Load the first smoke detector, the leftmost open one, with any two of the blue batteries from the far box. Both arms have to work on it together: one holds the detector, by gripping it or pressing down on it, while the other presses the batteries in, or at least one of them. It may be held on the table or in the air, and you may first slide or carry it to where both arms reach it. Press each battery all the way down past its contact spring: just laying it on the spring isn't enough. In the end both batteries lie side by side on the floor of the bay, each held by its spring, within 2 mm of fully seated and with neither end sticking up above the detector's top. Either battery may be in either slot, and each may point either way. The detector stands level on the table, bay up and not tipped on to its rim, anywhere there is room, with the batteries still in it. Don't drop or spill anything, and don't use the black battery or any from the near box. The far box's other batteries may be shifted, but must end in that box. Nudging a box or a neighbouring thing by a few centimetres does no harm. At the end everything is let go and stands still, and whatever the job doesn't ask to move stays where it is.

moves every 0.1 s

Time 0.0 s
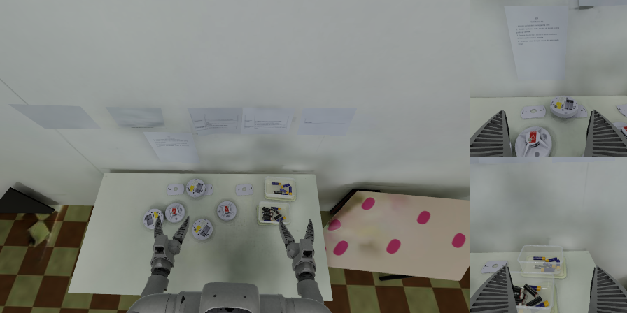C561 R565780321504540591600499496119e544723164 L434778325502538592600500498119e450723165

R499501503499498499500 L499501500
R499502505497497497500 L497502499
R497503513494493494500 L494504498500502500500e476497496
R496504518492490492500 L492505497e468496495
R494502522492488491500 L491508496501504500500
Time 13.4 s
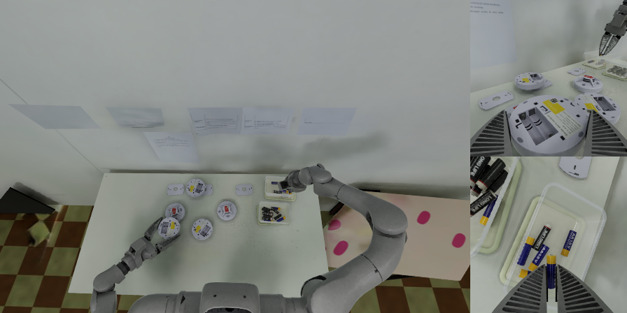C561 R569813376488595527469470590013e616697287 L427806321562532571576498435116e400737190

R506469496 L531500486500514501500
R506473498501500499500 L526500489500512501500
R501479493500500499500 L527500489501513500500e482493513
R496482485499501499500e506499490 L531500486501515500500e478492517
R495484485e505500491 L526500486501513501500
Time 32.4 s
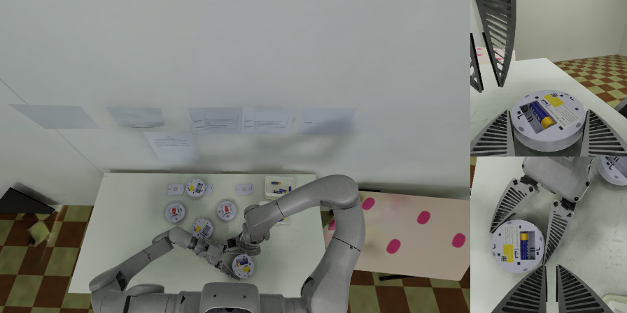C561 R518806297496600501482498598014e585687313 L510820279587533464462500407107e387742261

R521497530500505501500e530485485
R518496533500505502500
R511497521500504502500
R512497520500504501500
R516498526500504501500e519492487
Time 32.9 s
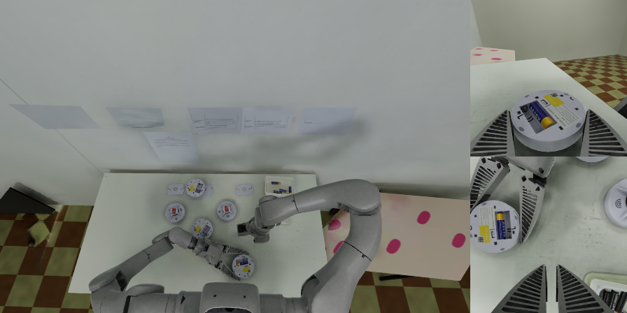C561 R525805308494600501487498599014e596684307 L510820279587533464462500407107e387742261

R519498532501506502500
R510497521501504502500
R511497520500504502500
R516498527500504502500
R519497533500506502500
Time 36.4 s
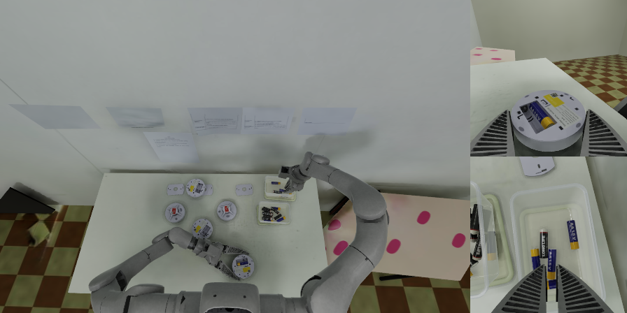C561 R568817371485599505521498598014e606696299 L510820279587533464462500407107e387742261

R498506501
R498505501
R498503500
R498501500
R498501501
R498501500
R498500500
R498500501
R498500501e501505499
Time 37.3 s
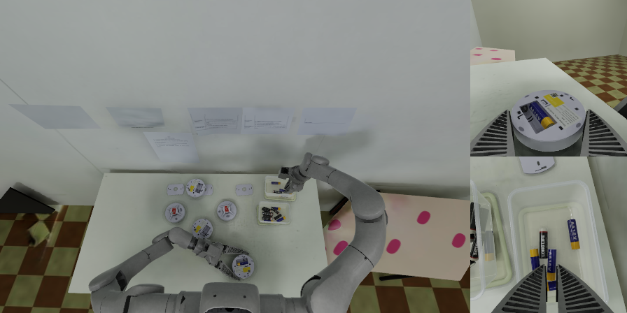C561 R568819372484599505520498598014e606698299 L510820279587533464462500407107e387742261

R498500500
R500503496
R500502497
R500502498
R500502498
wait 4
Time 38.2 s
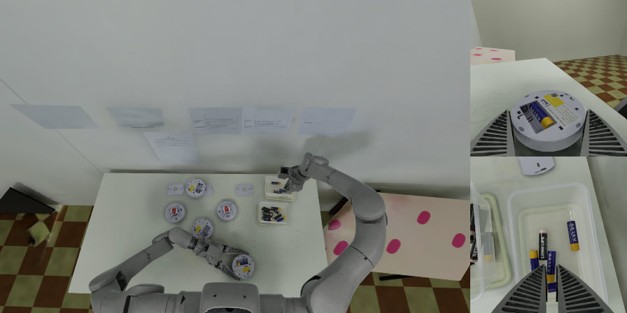C561 R568819371484599505520498598014e606699298 L510820279587533464462500407107e387742261

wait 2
R500501499
R500503498
R500504499
R500504500
R500503501
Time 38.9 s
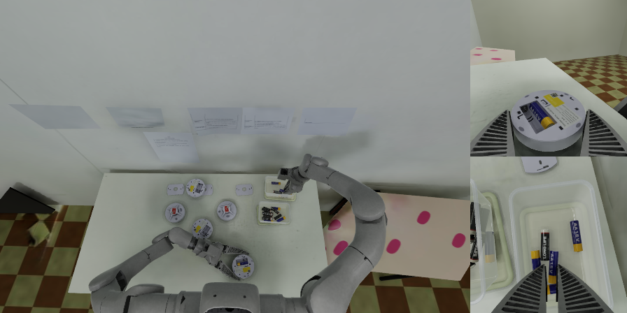C561 R568821370484599505520499598014e606699298 L510820279587533464462500407107e387742261

R500503502
R500503502
R500502503
R499501504
R499501505
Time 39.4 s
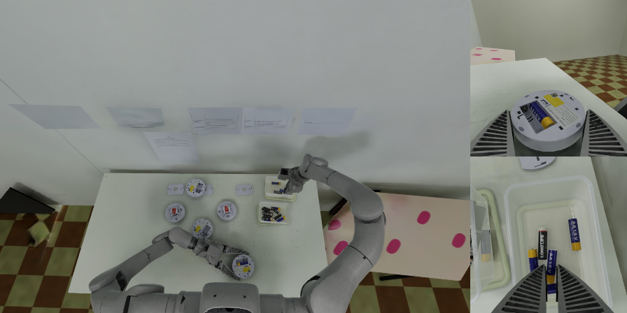C561 R569822371485599505521499598015e606700299 L510820279587533464462500407107e387742261

R498502504
R498503502
R498503501
R498503502
R498503502
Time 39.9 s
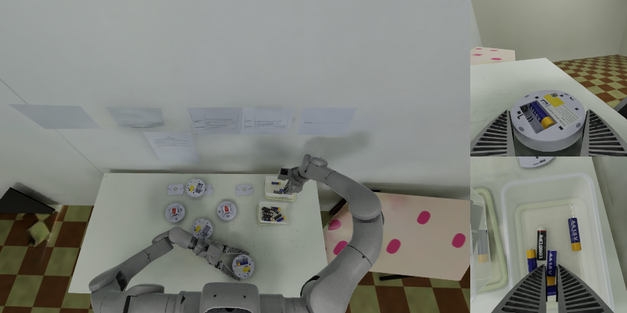C561 R568823371485599504521499598015e605701299 L510820279587533464462500407107e387742261

R499503502
R500500500
R500500500
R500499500
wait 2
R500500500500500500495
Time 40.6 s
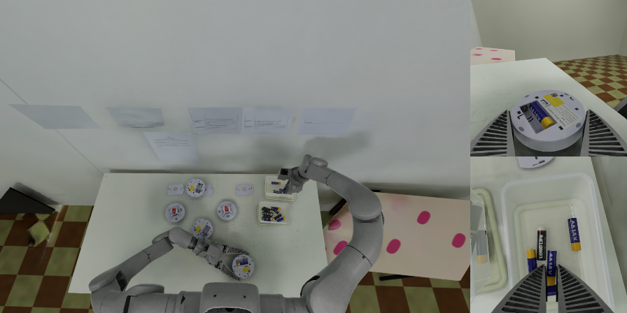C561 R568823371484599505521498598014e605701299 L510820279587533464462500407107e387742261

R500500500500500500495
R500500500500500500494
R500499500500500500506
hold
hold
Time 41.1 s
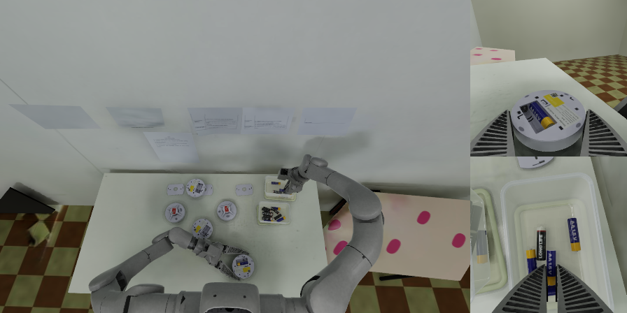C561 R568823371484599505521498598013e605701299 L510820279587533464462500407107e387742261

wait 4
R500493500
R500487500
R501471501
R502459501
R500454501
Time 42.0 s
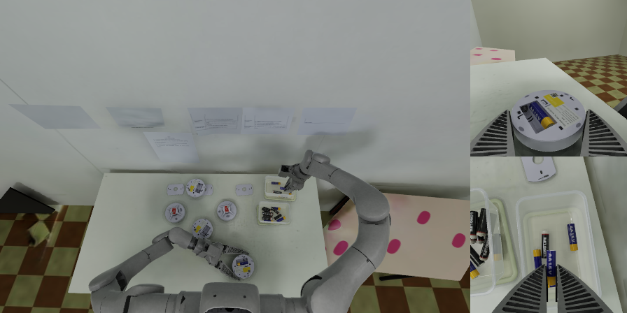C561 R568814370484599504520499598013e607696298 L510820279587533464462500407107e387742261

R499456499502499500500
R492469488501497499500e511487489
R486482478501496498500e510493490
R486491477500496499500
R486494478501496499500
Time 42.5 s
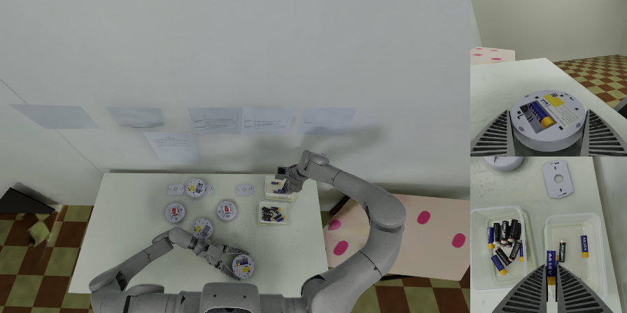C561 R562801362486599504514498599013e611690293 L510820279587533464462500407107e387742261

R485498475501495498500
R482499470500495498500
R489499482
R489499480500497499500
R484500473500496498500
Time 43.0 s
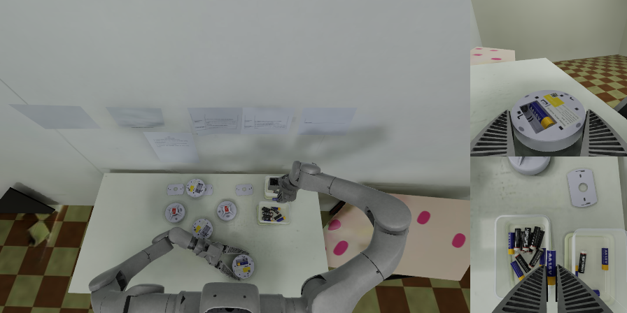C561 R555801352488599504507496600013e613688292 L510820279587533464462500407107e387742261

R480500467499495498500
R487499479500497499500e500504500
R486498481500497499500e500505500
R485503472499496498500
R481503466499494498500
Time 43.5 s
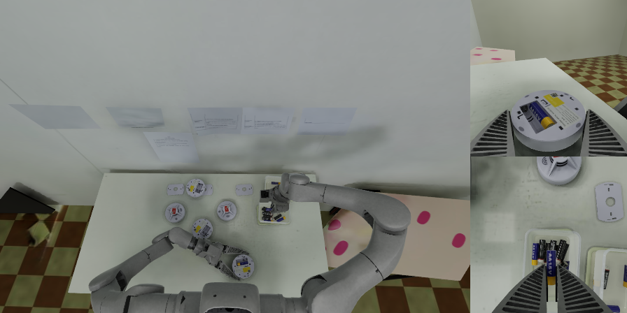C561 R547801340491600504500496600013e612689293 L510820279587533464462500407107e387742261

R487501478499496499500
R487501478499497499500
R483501472500496499500
R481502465499494498500
R489502477499497499500
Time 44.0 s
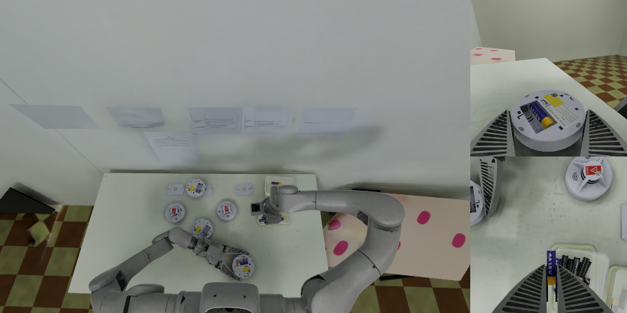C561 R538801327493600503492496600013e609689296 L510820279587533464462500407107e387742261

R488502478499497499500
R484502471499496498500
R481503465499494497500
R488503474499496498500e484494513
R488504474499496498500e483490513
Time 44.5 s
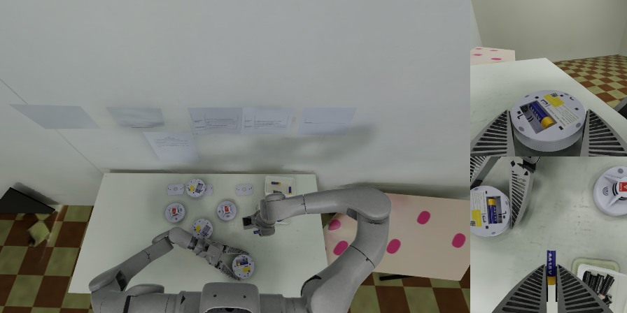C561 R531802313496600502485498599013e602691303 L510820279587533464462500407107e387742261

R481499476500495499500
R480499472500493498500
R490502479499496498500
R489505478499497499500e480492511
R485506471500497499500e472488514
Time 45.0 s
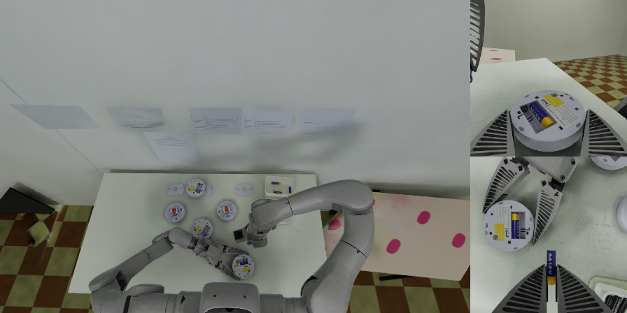C561 R523803301499600501478499598013e591691310 L510820279587533464462500407107e387742261

R480504476501496499500
R482508478
R485511478
R488511479e477489507
R492507485e482484505
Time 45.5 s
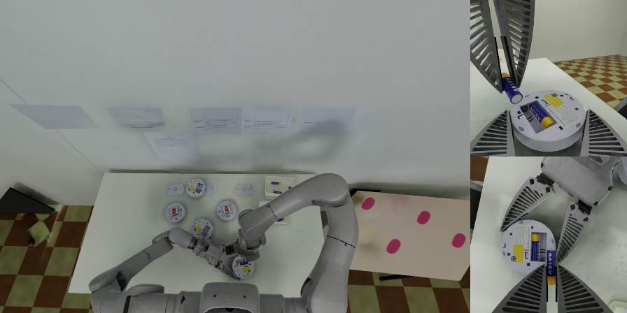C561 R515807291499600501475499597013e578689316 L510820279587533464462500407107e387742261

R492504494
R494506494
R496507493
R497507492
R497506492e493497501
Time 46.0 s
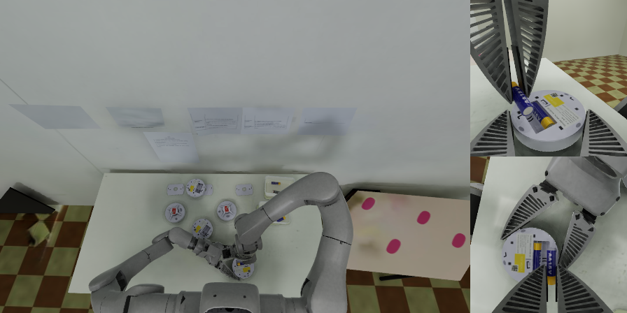C561 R513810288499600502475498597013e573688317 L510820279587533464462500407107e387742261

R498505493e493496501
R498503497
R499503498
R499505498
R500505497
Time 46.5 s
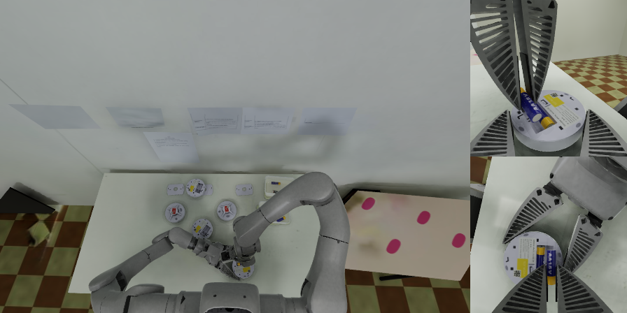C561 R512811287499600502474498597013e570688317 L510820279587533464462500407107e387742261

R500503497
R500501498
hold
hold
hold
hold
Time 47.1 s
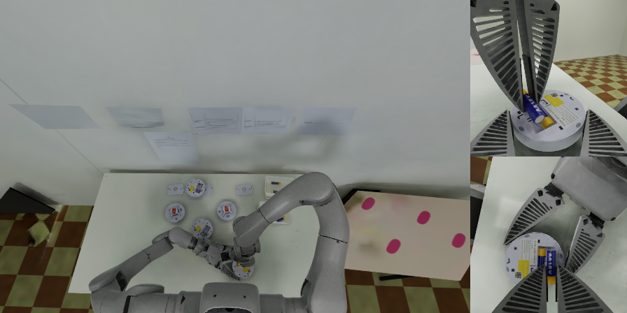C561 R511812286499600502475498597013e570688318 L510820279587533464462500407107e387742261

hold
hold
R501502500
R502504499
R501505499
R499505500
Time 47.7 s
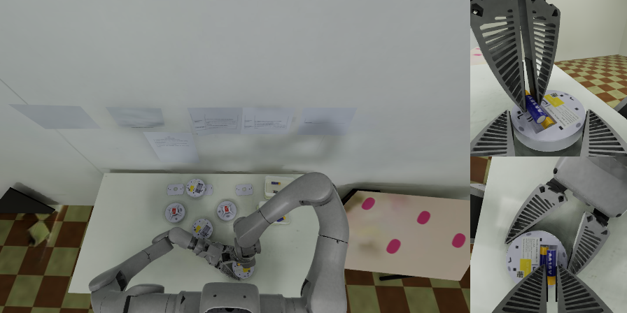C561 R512813285500600501476499597013e570689318 L510820279587533464462500407107e387742261

R498505501
R498506501
R498505501
R498504501
R498502502
